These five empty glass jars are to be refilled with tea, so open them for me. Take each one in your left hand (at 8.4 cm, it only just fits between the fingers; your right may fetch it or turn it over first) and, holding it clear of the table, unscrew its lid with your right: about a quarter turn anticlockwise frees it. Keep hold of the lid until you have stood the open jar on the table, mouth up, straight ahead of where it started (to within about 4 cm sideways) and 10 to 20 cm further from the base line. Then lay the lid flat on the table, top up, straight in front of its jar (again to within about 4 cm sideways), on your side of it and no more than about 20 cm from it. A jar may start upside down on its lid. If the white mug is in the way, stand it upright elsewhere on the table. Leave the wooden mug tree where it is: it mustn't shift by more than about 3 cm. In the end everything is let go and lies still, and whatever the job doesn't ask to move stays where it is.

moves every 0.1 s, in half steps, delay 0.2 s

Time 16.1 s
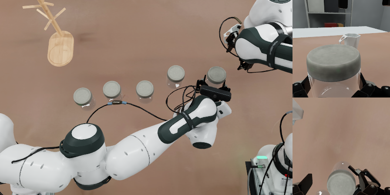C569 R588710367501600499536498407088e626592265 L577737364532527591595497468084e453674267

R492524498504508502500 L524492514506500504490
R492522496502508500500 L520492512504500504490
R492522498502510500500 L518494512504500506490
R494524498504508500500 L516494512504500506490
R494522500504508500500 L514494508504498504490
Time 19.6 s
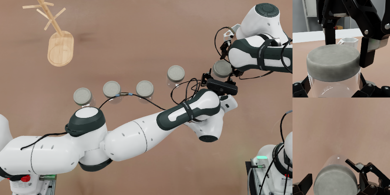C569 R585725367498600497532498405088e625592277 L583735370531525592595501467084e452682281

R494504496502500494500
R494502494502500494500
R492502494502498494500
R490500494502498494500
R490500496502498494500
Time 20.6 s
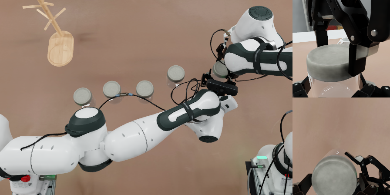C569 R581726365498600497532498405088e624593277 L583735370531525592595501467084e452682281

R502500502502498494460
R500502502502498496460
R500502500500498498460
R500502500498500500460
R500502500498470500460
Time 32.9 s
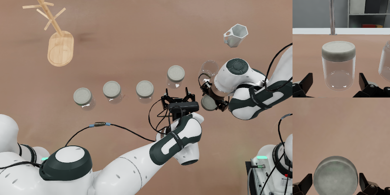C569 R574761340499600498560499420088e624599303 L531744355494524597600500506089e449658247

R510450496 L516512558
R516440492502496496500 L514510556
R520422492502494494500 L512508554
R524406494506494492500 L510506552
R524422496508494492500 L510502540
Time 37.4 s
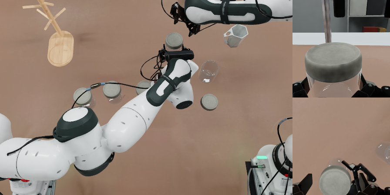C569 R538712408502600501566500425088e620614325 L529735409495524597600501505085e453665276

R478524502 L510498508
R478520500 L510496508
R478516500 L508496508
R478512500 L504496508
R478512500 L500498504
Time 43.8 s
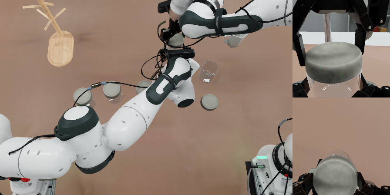C569 R530725405500600504588498547082e621620332 L530736410494525597600500506085e453666278

R504490502494432500490 L500504502
R504478502494460500490 L500514502
R506466502494480500490 L500522500
R506456502496488500490 L500532500
R506446502494492500490 L500548500
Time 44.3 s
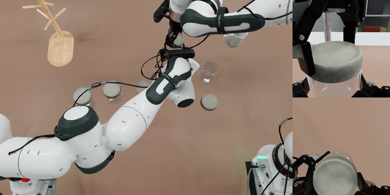C569 R530724405500600503555497584082e623622334 L530735410494525597600500506085e453666278

R506442502494492500490 L500562500498500500490
R506442502494492502490 L502568498
R508446500494494502490 L504568500
R506452494494494502490 L506560504
R506458488492494502490 L508554508
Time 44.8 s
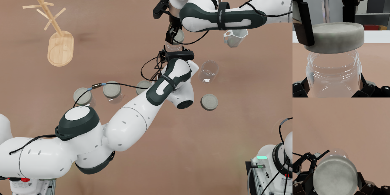C569 R530719406501600503553497585082e623622333 L530739409494525597600502506085e453667278

R506460486492494502490 L508550508500498494490
R506464484492494502490 L508550508500498492490
R506468484492494502490 L508550508500498492490
R506472484492494502490 L508550508500498492490
R506474484492492502490 L506546508500498494490
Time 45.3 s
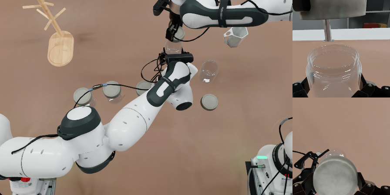C569 R530716407501600503553497584082e623622333 L529743409494526596600503505085e453670278

R506474486492492502490 L506540506500498494490
R506474486492494502490 L506536506500496492490
R506476490494496502490 L506534506500496492490
R506482494 L506534506500496492490
R504492496 L506534506500498492490
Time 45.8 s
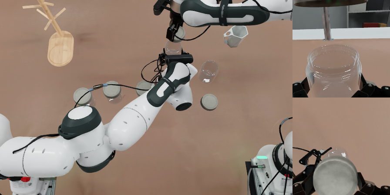C569 R531714405500600501552499585082e623621333 L530745409494526596600503505085e453671279

L506532506500498494490
R498504498 L508524504
R498506498 L508510500
R498506498 L510502496
R498506498 L504502494
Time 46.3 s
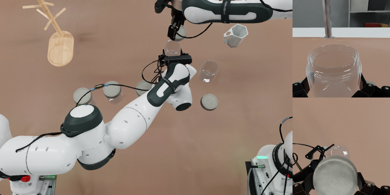C569 R531712405500600500551500586082e624620332 L529749410494525597600500507085e453675281

R498506498 L500502496
R498504498 L498502498
R498504500 L496502498
L496502498
L496502498
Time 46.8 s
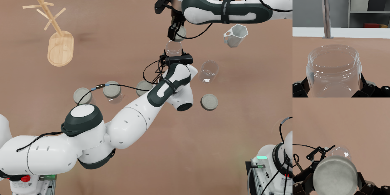C569 R531712404500600500551500586082e624620332 L531749410494525597600499506085e453676282

L496502498
L496502498
L496502498
L496502498
L496502498
L496502498
L492502496498500500514
L488502496
L482498484
L476494470
L484482454
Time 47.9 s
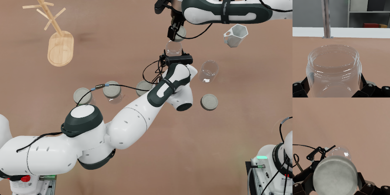C569 R531712404500600500551500586082e624620332 L530750410494526596600500506087e453675281

L492470440
L501464430
L503462428
L499464424
L495466422
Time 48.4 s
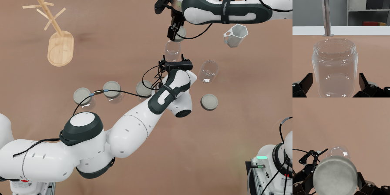C569 R531713405500600500551500586082e624620332 L530750401496527596600501504089e453672274

L493472414
L491476406
L491478406
R502504490 L489482402
R506510480 L489484400
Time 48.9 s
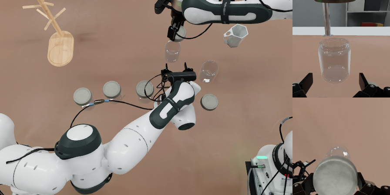C569 R531713405500600500551500586082e624620332 L533746387496526596600500504089e453667263

R510514470 L489484398
R512510474 L489486424e486472450
R522514462 L489484424e484474450
R530514450 L491484422
R536518434 L493480414
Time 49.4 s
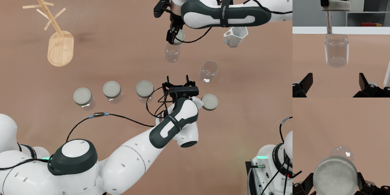C569 R530716402499600499551501586082e624620332 L533745369496526596600500505089e451664252

R534510442 L492480432
R538512434 L491480424
R539518426 L487482420
R541524414 L483482408
R539518430 L485484426
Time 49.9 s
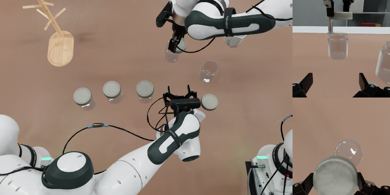C569 R532721393499600499551502586082e627616329 L534744356496526597600499505089e448662244

R541522430504500494490 L473482424500494500500
R539524428504500494490 L459482424500492500500
R539532420 L449484416500490500500
R532520438 L456486432500492500500e472468460
R526532448 L448484434500492500500e468464456
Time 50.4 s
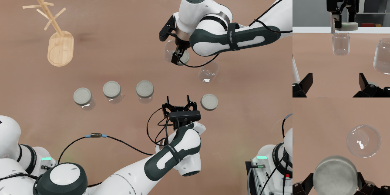C569 R536728381499600499551501586082e629612325 L531743343494525597600500506089e445659236

R516544456 L436482438500492498500
R508560458 L424476437502490498500
R508548472 L438476452502492498500
R496556484504498498490 L434474448502490500500
R484562494 L428476447502490500500
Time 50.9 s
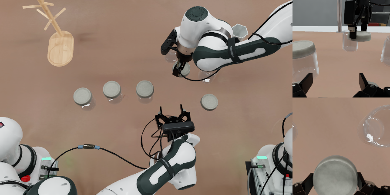C569 R537736371500600498552502585082e629611323 L522742331490526596599500510089e440655228

R474576500 L418476443502490500500
R476564500 L436480454502492498500
R474560504 L428488475502492498500
R474552510 L424494497502492500500
R474548514 L420500513500492500500
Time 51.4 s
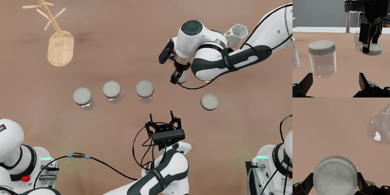C569 R536748368500600499552501585082e625614327 L511740323486525596599501515089e434650222

R480534512 L442498512500494500500e484480490
R484528510 L464500518e490488494
R488522512 L484500520
R492520512 L492502522
R494518512 L494504522
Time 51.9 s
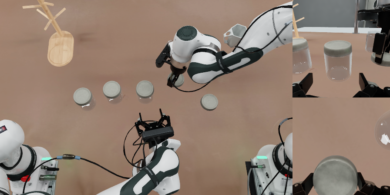C569 R533755368500600498552501585082e622620331 L500742326480524595598501520089e431647220

R494518510 L498504522
R494514510 L502504518
R492514510 L504506518
R492516510 L506506518
R494518510 L508506520
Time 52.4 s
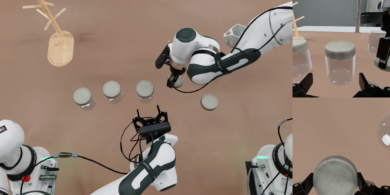C569 R533758368500600498552501585082e621621333 L497742330480525595598501520089e432647221

R494520510 L508506520
R494516510 L510504516504504500500
R494510510 L512502510506504500500
R494506510 L514500506506504500500
R494502510 L514500504506506500500
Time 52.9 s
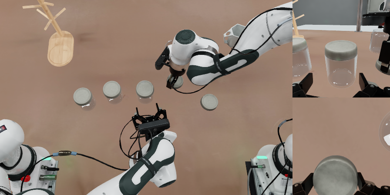C569 R532761368500600498552501585082e620623334 L496743333479527594598501521089e433647222

R496502508 L514500504506506500500
R498502504 L514500504506506500500
L514498504506506500500
L514496502506506500500
L512496500504504500500
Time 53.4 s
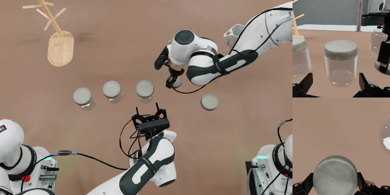C569 R532761369500600500551500586082e620624334 L496744333480526594598500521089e433648222

L510496498
L508498496
L504498496
hold
hold
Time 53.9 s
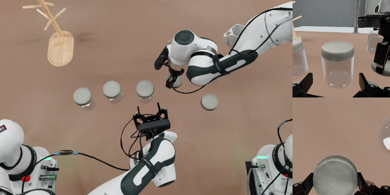C569 R532761370500600500551500586082e620624334 L498743334482524595598500519089e433648222

hold
hold
hold
hold
hold
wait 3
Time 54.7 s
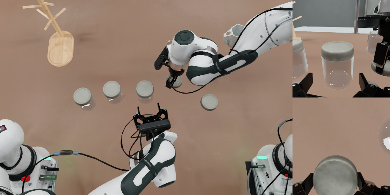C569 R532761370500600500551500586082e620624334 L498743334482524595598500519089e433648222

hold
R500498500500500498514 L500504514
R500498500500500500507 L500508530
R498486500500500500507 L500512544
R498476500500500500505 L502516556
R500462500 L504520558
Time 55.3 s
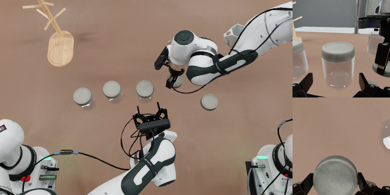C569 R532761370501600500551500586086e620624334 L497743335481524595598500520089e434649222

R502450496 L504522558
R504424496 L504520554
R508404494 L504518550
R512416492 L506512538
R514410492 L508508534
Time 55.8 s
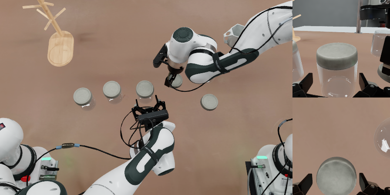C569 R530755370501600501552499586088e620622332 L495746344479525595598501521089e437650227

R516408488 L508506532
R516402484 L508506534
R518422486 L508504530
R512422492498506500500 L504504530
R504420496498518500500 L500504528
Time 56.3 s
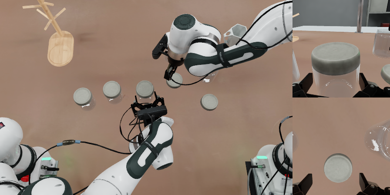C569 R529739371501600501553499585088e623614326 L494748349479525595598501521089e439652228

R502430498498520500500 L500502524e500520492
R492438508498532500500 L500502520e500518490
R482450512498542502500 L500500514
R474460516496550502500 L500500510
R468466518496554502500 L500498508
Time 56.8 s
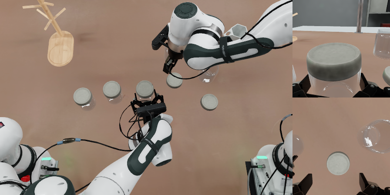C569 R528727373501600502563498578088e623609320 L494749352480524595598501521089e440654229

R464468522496554502500 L500498506500504498460
R462470522496556502500 L500498506500504498460
R460470522496556502500 L498496504500502500460
R458472524494556504500 L496496502500502500460
R456474524494556504500 L494478500500500500460
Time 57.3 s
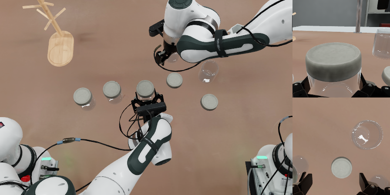C569 R523721377502600503585497552088e619609320 L494749353481524595598500519085e440655229

R456476524492556504500 L494458498500500500460
R456480524492552506500 L494442524
R456482522492550506500 L496436548
R464488518492538506500 L494446552
R466490514492536504500 L491462570496496504490
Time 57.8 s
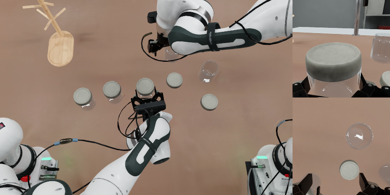C569 R517715382502600504598497519088e615611320 L495744355483523596598499518084e439654228

R468490514492534504500 L491476580494498506490
R466488514492536504500 L491484594494498506490
R472492510492526504500 L495488578496498506490e526500548
R470492510492526506500 L497486584498500506490e528508550
R470492512492528506500 L505484588500500508490
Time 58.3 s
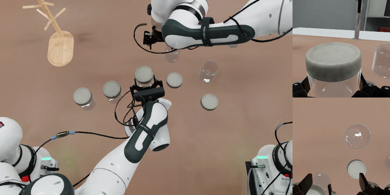C569 R513712385502600503600498496088e611613321 L493738368482524595598497519084e441653232

R468490514494534506500 L511482596502502508490
R474492510494526504500 L513486578502502508490
R468490512494530504500 L515486586502502508490
R464486516492538504500 L515486592502502508490
R468490514492532504500 L515486576502502506490
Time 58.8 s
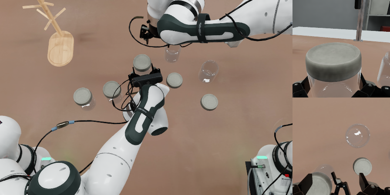C569 R510709388502600503598499478088e608615322 L491737381481526595598498520084e445655240

R462486518492536506500 L514486568502502506490
R458486520492542506500 L514486558502502506490
R454488524494550506500 L514488542502502508490
R452492524494552506500 L514488530504502508490e508512520
R456514518494540506500 L512488522504502506490e506510514
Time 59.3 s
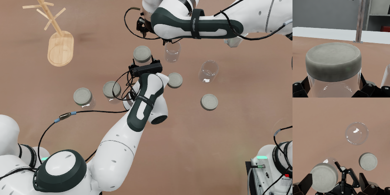C569 R506706391502600503589499455088e604618323 L492736392481526595598498520084e448657246

R464532510492526506500 L512490518504502506490
R474544506492516506500 L510490518502502506490
R480544504492512504500 L508488516
R480536506494508506500 L506490516
R480524506496506506500 L504492514
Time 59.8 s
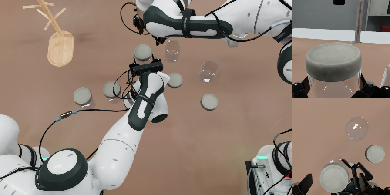C569 R501708393503600502577499437088e599623324 L493736393482525595598499519084e449658247

R480520504496504508500 L500496510
R482520504496502506500 L500500506
R482522504498500506500 L498500500
R482524504498500506500 L498502496
R482520504498500508500 L498502494
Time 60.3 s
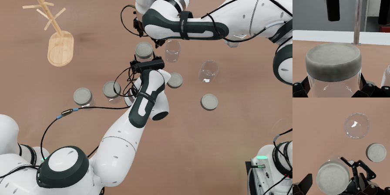C569 R500712393503600501575498434088e597625325 L493735395482524595598500518084e449658249

R486516504498500506500 L498502494
R488510504498500506500 L498502494
R490508504498500506500 L498502494
R488506504498500506500 L498500494
R488506504498500506500 L498500496
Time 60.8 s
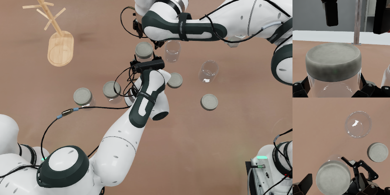C569 R500714393503600501576499434088e597626326 L493735395482524595598501519084e449658249

R490508502 L498498496
R492506500
R496504500
hold
hold
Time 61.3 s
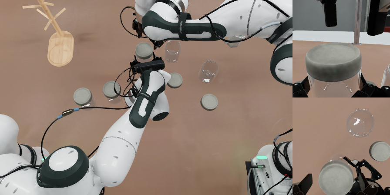C569 R499715394501600500575500434088e597627326 L493735395482524595598501519084e449658249

hold
hold
R502512506
R504526510502500502500
R504540510
